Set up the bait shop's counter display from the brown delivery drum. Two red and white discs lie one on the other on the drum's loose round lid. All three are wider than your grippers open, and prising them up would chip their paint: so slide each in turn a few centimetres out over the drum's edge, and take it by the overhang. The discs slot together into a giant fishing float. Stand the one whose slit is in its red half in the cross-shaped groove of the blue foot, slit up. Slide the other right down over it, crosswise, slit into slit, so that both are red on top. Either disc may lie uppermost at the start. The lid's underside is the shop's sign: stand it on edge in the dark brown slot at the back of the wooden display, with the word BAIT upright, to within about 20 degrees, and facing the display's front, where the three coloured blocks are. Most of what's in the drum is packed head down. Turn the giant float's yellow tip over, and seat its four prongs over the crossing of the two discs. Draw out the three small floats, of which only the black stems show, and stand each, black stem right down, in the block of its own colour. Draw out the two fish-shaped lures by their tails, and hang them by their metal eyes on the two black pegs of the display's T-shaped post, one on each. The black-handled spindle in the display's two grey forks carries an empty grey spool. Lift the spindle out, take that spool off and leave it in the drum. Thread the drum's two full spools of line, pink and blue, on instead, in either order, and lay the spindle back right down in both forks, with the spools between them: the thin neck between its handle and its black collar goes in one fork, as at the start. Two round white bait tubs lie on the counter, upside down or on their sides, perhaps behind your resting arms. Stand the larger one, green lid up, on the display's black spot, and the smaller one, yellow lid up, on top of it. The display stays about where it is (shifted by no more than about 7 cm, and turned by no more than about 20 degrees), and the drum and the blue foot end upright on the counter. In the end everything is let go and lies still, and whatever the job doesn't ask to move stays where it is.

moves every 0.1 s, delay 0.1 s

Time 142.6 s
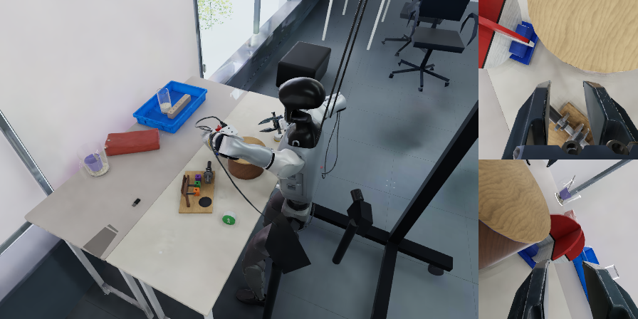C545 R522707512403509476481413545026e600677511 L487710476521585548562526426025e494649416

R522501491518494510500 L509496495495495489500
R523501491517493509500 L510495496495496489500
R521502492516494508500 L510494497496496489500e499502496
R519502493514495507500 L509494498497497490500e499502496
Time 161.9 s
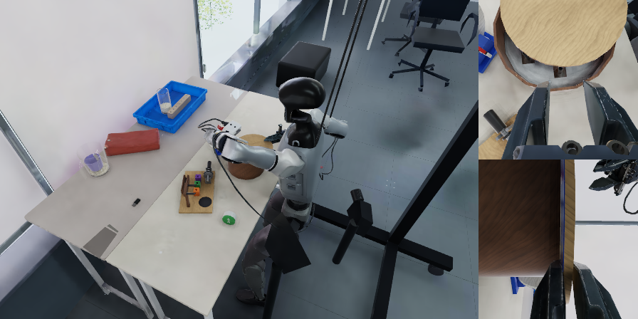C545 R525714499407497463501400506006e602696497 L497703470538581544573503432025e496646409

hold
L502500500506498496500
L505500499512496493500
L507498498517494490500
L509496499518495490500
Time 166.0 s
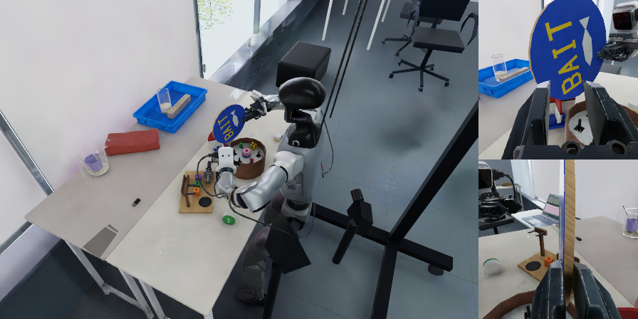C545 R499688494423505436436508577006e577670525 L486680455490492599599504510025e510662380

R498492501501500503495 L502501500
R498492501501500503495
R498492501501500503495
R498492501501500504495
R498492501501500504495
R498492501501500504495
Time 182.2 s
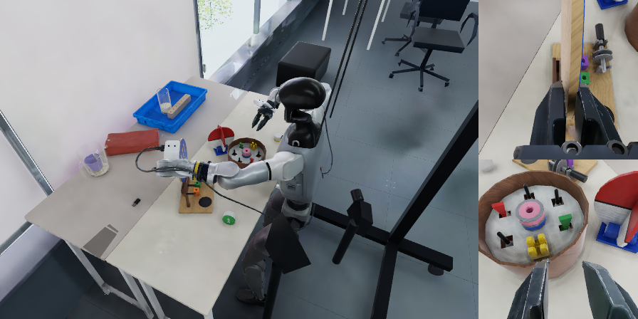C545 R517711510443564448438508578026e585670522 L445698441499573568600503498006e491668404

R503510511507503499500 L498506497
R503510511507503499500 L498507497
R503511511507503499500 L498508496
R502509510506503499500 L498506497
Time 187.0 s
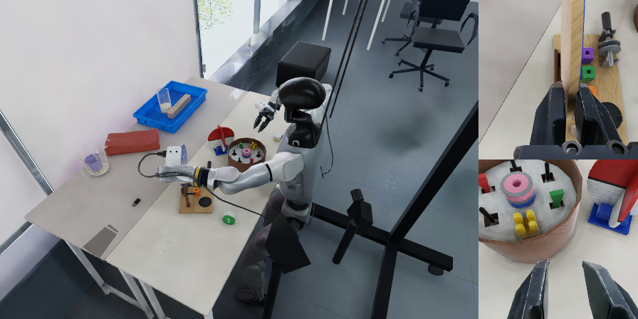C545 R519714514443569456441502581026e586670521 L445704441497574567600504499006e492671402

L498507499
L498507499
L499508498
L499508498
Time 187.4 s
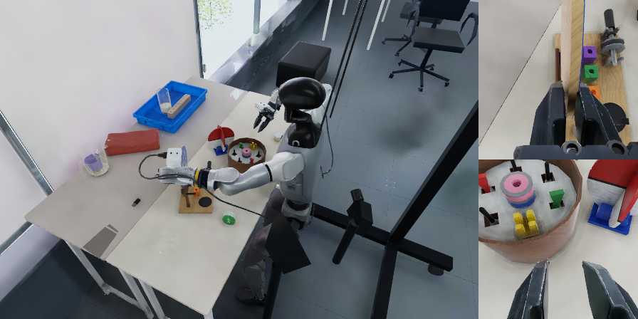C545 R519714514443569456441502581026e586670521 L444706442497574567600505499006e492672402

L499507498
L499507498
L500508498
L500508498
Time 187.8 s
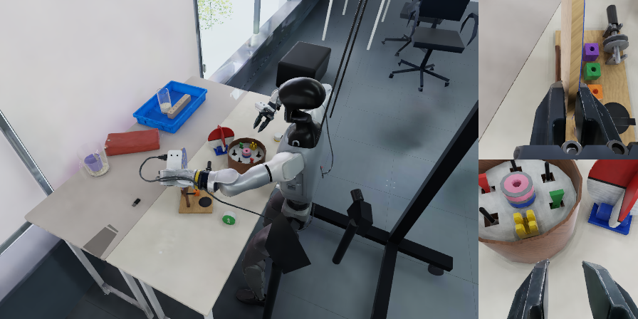C545 R519714514443569456441502581026e586670521 L444709441496574567600505499006e492674402

L500507498
L499506498
L500507499
L500507499
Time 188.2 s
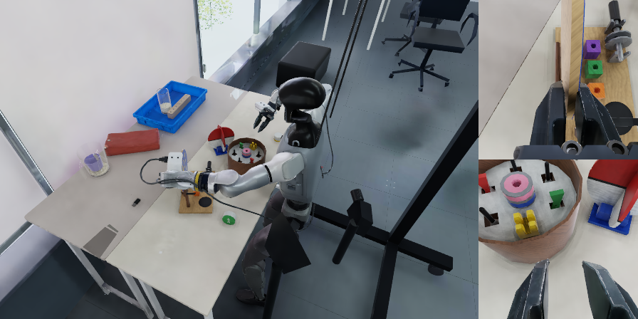C545 R519714514443569456441502581026e586670521 L444711442496574568600506499006e492675402

L500504498
L499502498
L500502498
L500502498
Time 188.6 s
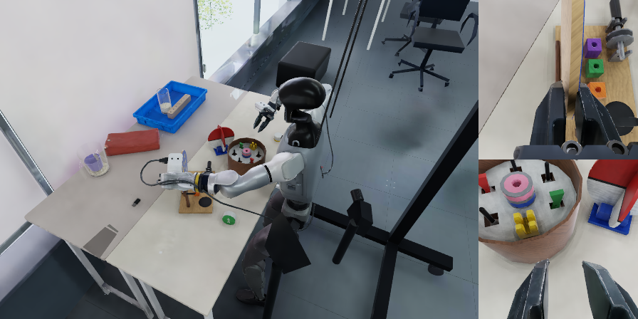C545 R519714514443569456441502581026e586670521 L444711441496573568600505499006e492675402

L500502498
L500502498
L500502498
L500502498
L500502498
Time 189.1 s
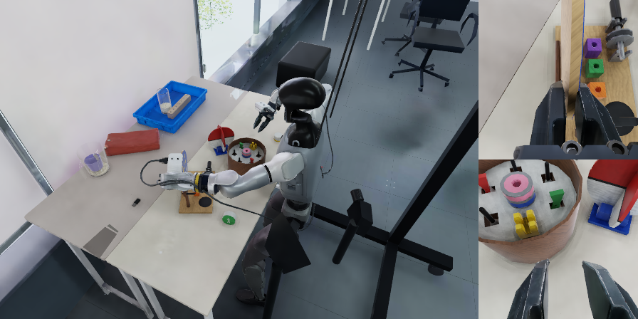C545 R519714514443569456441502581026e586670521 L444711441496573568600505500006e492675402

L500502498
L500502498
L500502498
L500502498
L500502498
L499502498
L500502499
L500502499
hold
L500502499
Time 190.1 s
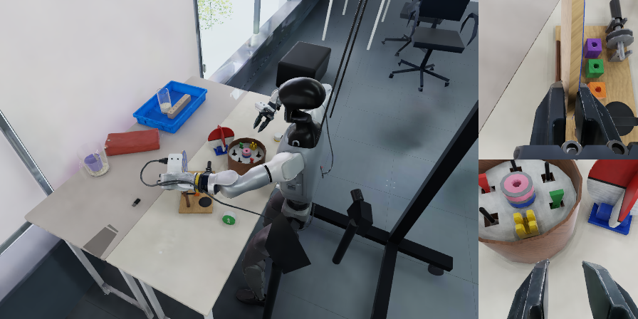C545 R519714514443569456441502581026e586670521 L444711441496573568600505500006e492675402

L500502499
L500502499
hold
hold
L500502499
hold
L500500500
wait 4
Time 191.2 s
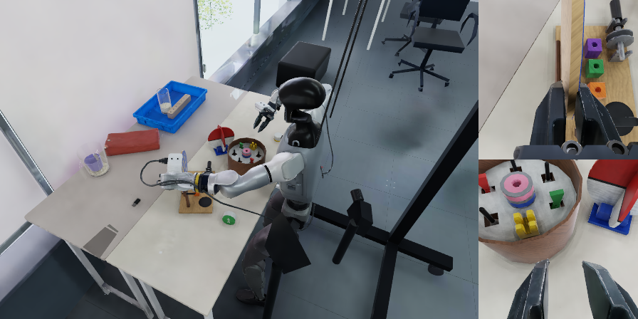C545 R519714514443569456441502581026e585670521 L444711441496573568600505500006e492675402

R492498492498499502510 L500500500500500500526
R484496484496498505510 L500500499500500500526
R479494476494497507506 L500499500501501501518
R480495474493498507500
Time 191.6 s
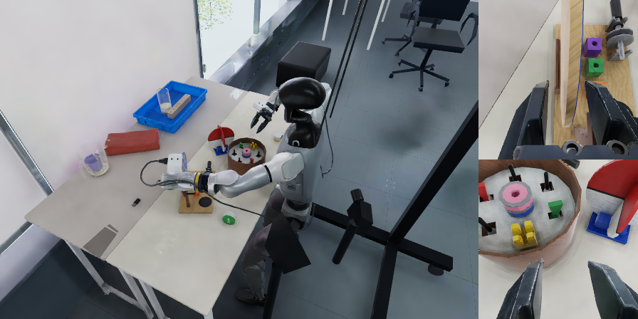C545 R513713509439564453439499579036e582669523 L445712441497574567600504500030e492675402

R485498474497497503500 L499493494
R489500474501496500500 L499486488
R495502478505495496500 L499476480502499501500
R499505481506496494500 L499467476503498501500
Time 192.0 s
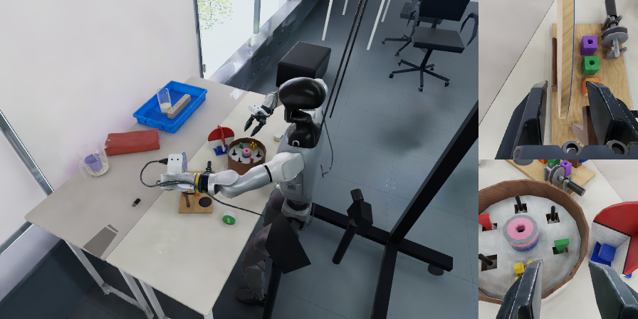C545 R507710501440564452434494575036e577666524 L445707437498574568600504499030e492673400

R504509487506497492500 L502465496509497499500
R506510490506498491500 L505466516514495496500
R506509495506499493500 L507472525515496496500
R505506497506499494500 L509474529515497494500
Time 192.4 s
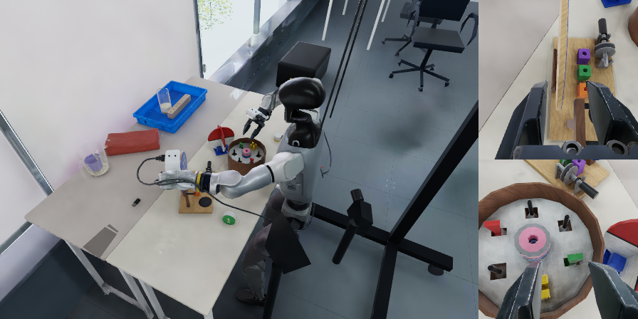C545 R508711497445570454431494572036e574667525 L446698439497566575600500504030e493671398

R504505498507499494500 L509473531516497493500
R503503498506499495500 L508474530515498494500
R505505499506499493500 L510472530515499493500
R506506500507499493500 L511471532515499491500
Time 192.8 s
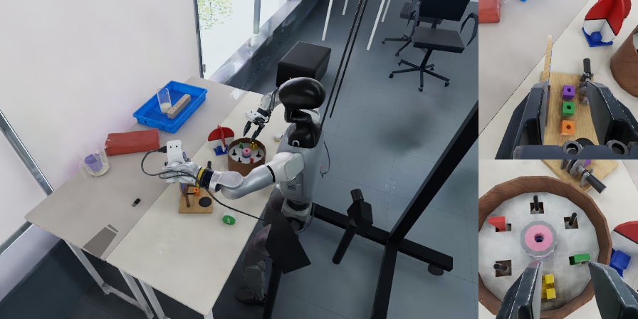C545 R509711496450576459429492570036e571669526 L449691450500553585599489507030e494670397

R504504499506499494500 L512472531514500491500
R506505500507499493500 L514472532514502489500
R506504500507499493500 L515472532514503487500
R505504501506499494500 L513476527511503489500
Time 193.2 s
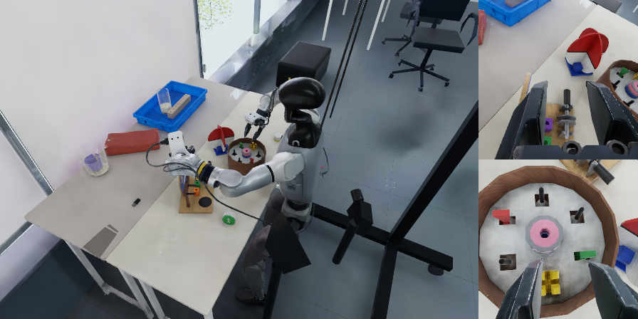C545 R510711496455582463427490568036e568670527 L454685460507542591597475504030e493670399

R506505502506499493500 L514477525510504488500
R506503502507499492500 L516478527511505485500
R506502504508499491500 L520481529511506481500
R508504505508499490500 L519484526511506480500
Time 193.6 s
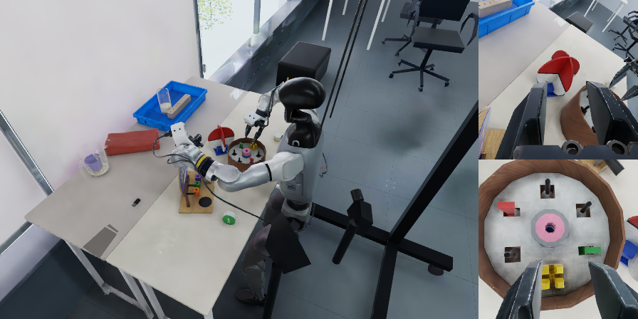C545 R511711495462587468425491565036e563670527 L460680470520530593590457495030e491670404

R508504507508499489500 L520488523510507480500
R507503508507499489500 L520491523511507480500
R506502509507500490500 L518495519511506481500
R505502509506501491500 L515498515510505483500
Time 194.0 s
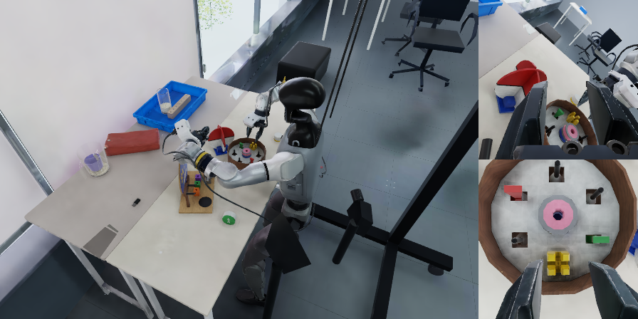C545 R514711497474593475422495563036e558669527 L468680478533515593576437483030e490674409

R504501507505500493500 L512497511509504487500
R503501506504500495500e497489499 L509497509509503490500
R502501505503501496500e498489499 L506498507508502493500
R503501503502501496500 L505497506508501495500
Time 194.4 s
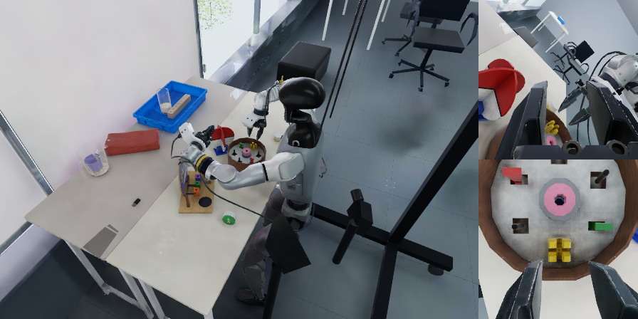C545 R515711499480596480422497562036e556667527 L472682482539502592564428475030e490679411

R503502502501500496500 L504496505507501496500
R501500503502500497500 L504496504507501496500
R500499503502500497500 L505496505507501496500
R499499503 L504496504507501496500
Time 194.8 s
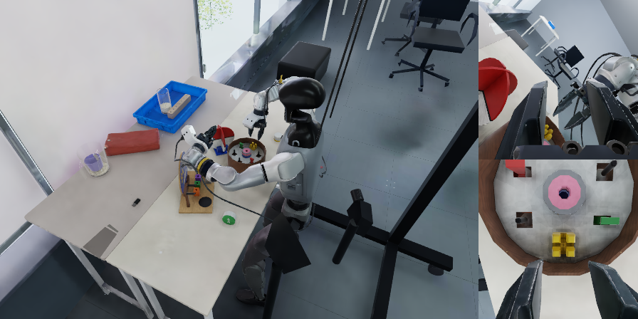C545 R516711499484597481421499562036e555665526 L474683483540496592560425471030e490681412

R499499503 L503494503506501498500
R498499502e500494499 L501493502504500500500
R498499502 L499493500504499500500
L499493500503499500500
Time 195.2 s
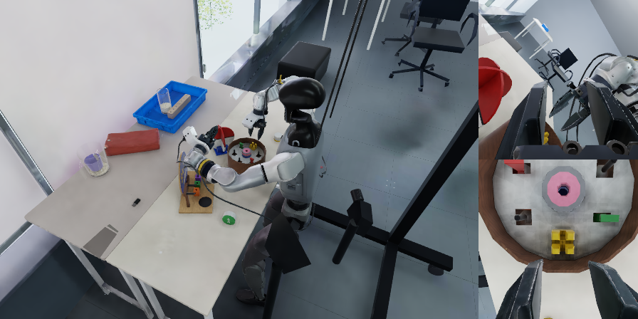C545 R516711500485597482421499562036e555664526 L474684484540493591558425469030e490683412

L499492500503500501500
L499492500503500501500
R498499501 L498493500503500501500
R498499501 L498494500
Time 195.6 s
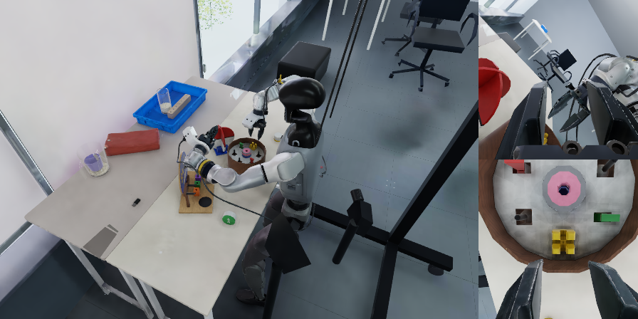C545 R516711500485597482421499562036e555664526 L475683484540492591558425468030e490683412

L498494500
L499494500
L499494501
R500504499501500502500 L499494501
R501509497502500503500 L499494500
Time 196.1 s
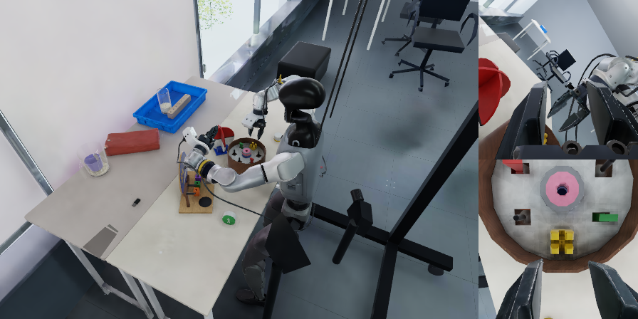C545 R516712500484597483422498562036e555665526 L474683484540492591557425468030e490683413

R501514495 L499493500
R499516495 L499493500
R498511497 L499494500
R498510497e498500500 L499494500
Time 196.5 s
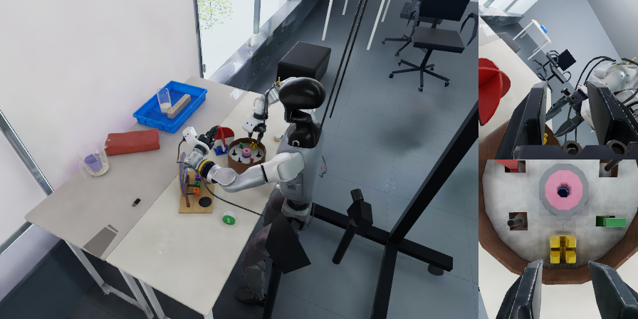C545 R515716499482597484422496562036e554666526 L474683484540492591558425468030e490683413

R499510498e498499500 L499493500
R500512496 L499493500
R501508498 L499493500
R501508497 L499493500
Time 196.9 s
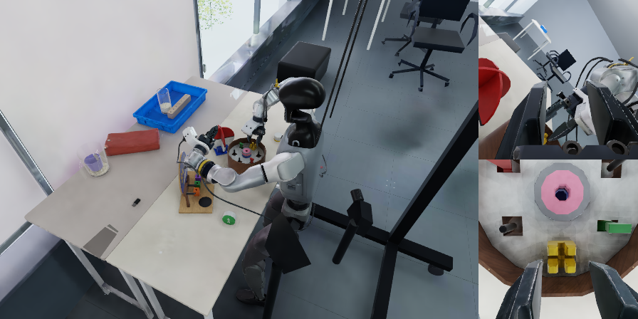C545 R515719498482597484422496562036e553667526 L474683484540492591558425468030e490683412

R500508498 L499493500
R500509498 L499494500
R499509497 L499495500
R499507498 L500497500
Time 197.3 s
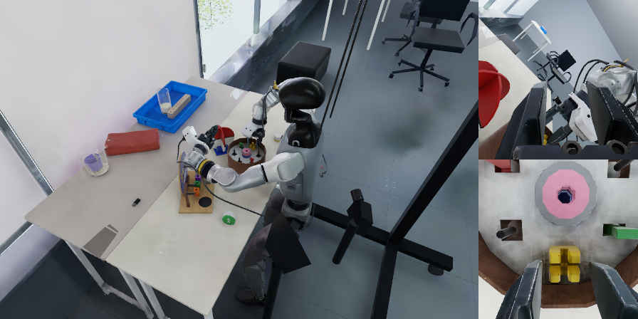C545 R515722497483597484422496562036e552668526 L474682484540492591558426467030e490683412

R500504499e500498500 L500498500
R500502500e502496500
hold
R502502499
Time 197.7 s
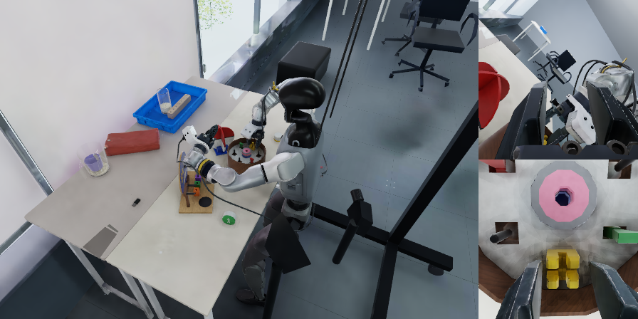C545 R514723498482597484422496562036e552668526 L474682484540492591559426467030e490683412

hold
hold
hold
R501500500500499500464
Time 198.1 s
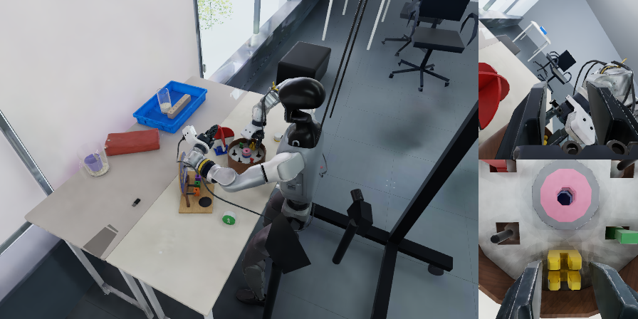C545 R515723497482597484422496562036e552668526 L474682484540491591559426467030e490683412

R501500499500499500464
R500500500500499500478
R499500500500500500478
R499500500500500500478
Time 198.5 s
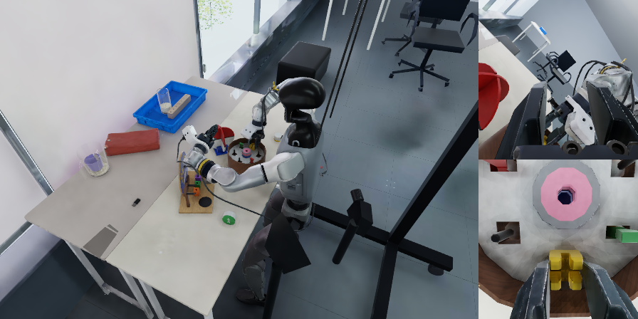C545 R515723497483597483422497562024e552668526 L474682484540491591559426467030e490683412

hold
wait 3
R500490500
R500479500
R500467500
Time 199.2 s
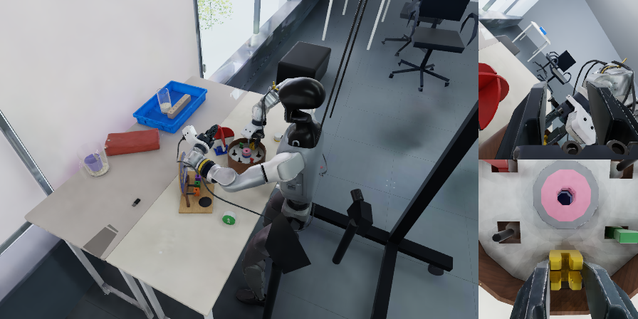C545 R514720497483597483421497561024e552666526 L474682484540491591559426467030e490683412

R501462500
R501471500
R493474498500498507490
R486473496501496513490
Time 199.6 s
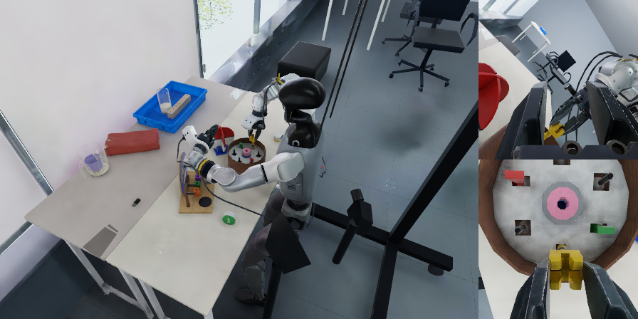C545 R513708497479596484421493560024e553661525 L474682484540491591559426467030e490683412

R480470495500495519490
R477472495499495521490e513491499
R476473497498496522490e517494500
R476475497497496523490
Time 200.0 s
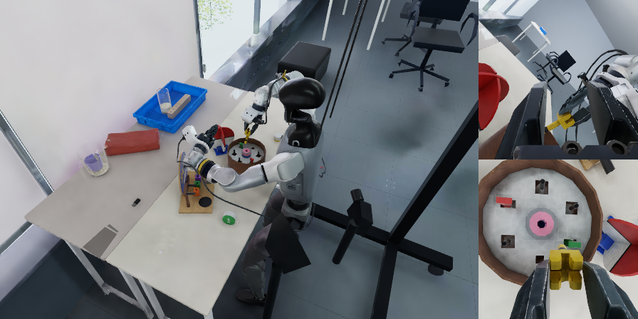C545 R505698496457588481422474556024e557659525 L474682484540491591559426467030e490683412

R478478498495497522490
R476476500495498523490
R477475501494499524490
R478475502493499524490
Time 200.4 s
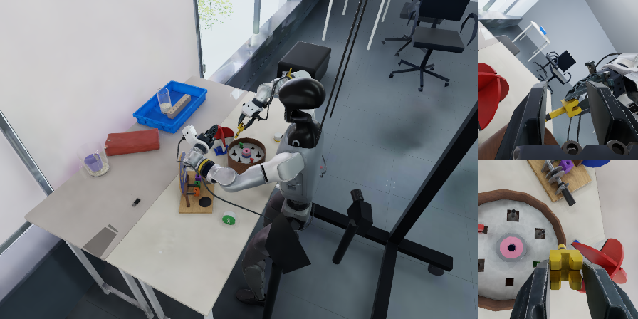C545 R499693495440576475428461557024e563658525 L474682484540491591559426467030e491684412

R480476504493501524490 L511504503505499495500
R481476502493501524490 L522508506510499489500
R484477503492502523490 L531506509514500486500
R486479504492502523490 L533501511516500487500
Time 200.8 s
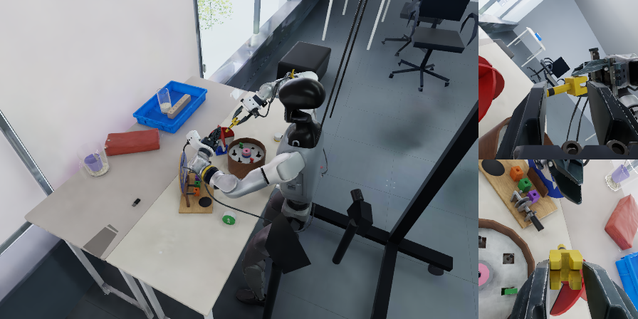C545 R493687497422555471441449563024e569659524 L480686485537480591550422462030e495692410

R488482505491502522490 L533501510516499487500e527545504
R489483505491503523490 L532503509516499487500e532546508
R492484505491503522490 L519500505510499493500
R494485505492504522490 L507499501504499500500
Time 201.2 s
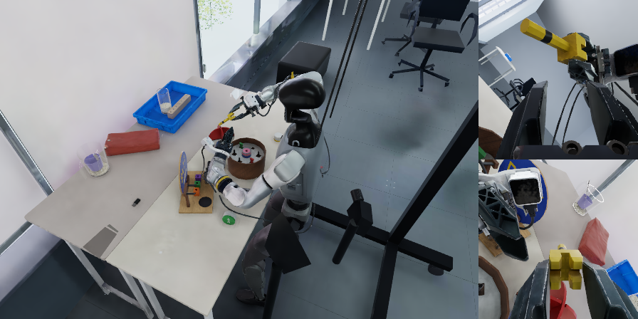C545 R488682498409527470460443572024e573659524 L490687488530458585538423448030e502705411

R497488505492504522490 L502500500
R499490505491504522490 L504502501
R502493503491503522490 L504502501
R504494503492503522490 L504502501
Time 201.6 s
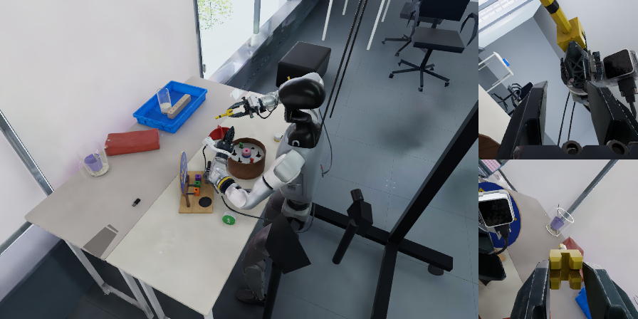C545 R487679500404503473476443579024e572661524 L490686488530458585539424448030e503706411

R509498502493502522490 L504502501
R512501501493501522490 L504502501e505506504
R518507498494499522490 L504502501e506506505
R521510497495497521490 L503503500
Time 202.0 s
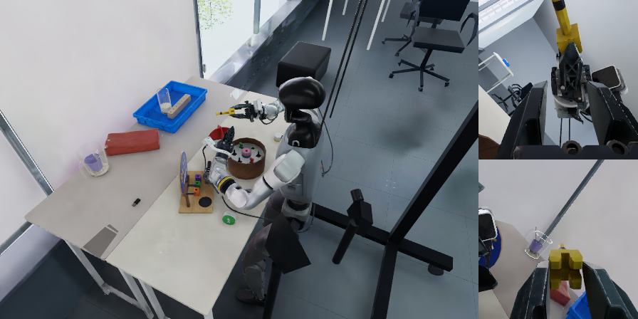C545 R491681501407473477495447585024e569668526 L490686488530457585539424448030e504706412

R517507497498497515490 L502503500
R515507497500496510490 L504503501
R514508498501496506490 L504503501
R514511497501495505490 L504503501
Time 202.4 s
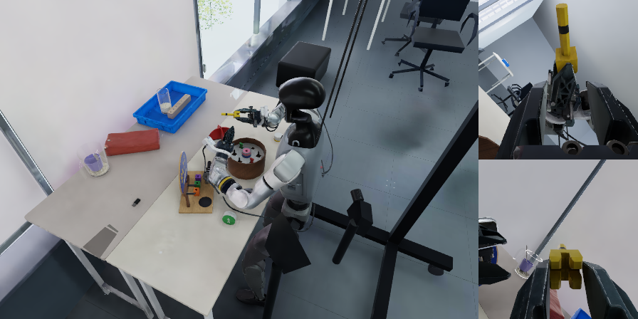C545 R495683500411461474498447585024e568674527 L490686488530457585540424448030e504707412

R512509497501495504490 L504503501
R510507497500496503490 L504503501
R509506498500497502490 L504503501
R509506498500497502490 L504502501
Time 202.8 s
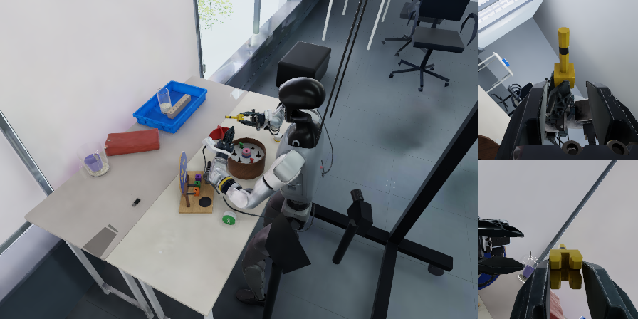C545 R498686499415458469497446584024e568677527 L490686488530458585539424448030e505707412

R509505499500497503490 L504502501
R508505499499497503490 L503502501
R505503499 L503502501
R503502499 L503502501
